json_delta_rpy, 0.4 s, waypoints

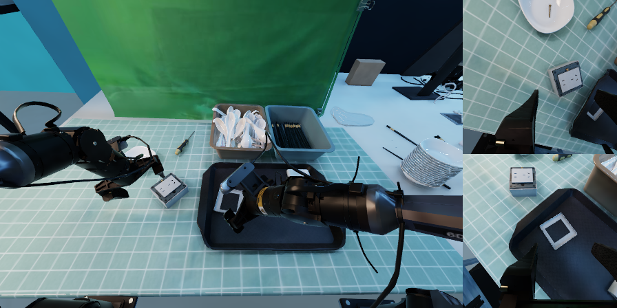R 236 0 98, 41 37 -83, 73 -68 6, 100. L 279 274 114, 29 -6 -96, 50 -84 21, 100. Camera 16 32 521, 68 -1 -73, 1 -100 2

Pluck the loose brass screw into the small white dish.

{"right": {"position": {"x": 40.0, "y": 166.9, "z": -20.8}, "rotation": {"roll": 8.0, "pitch": -4.7, "yaw": 3.0}}, "left": {"position": {"x": 59.7, "y": -16.3, "z": -27.5}, "rotation": {"roll": 4.0, "pitch": 18.0, "yaw": 19.0}}}
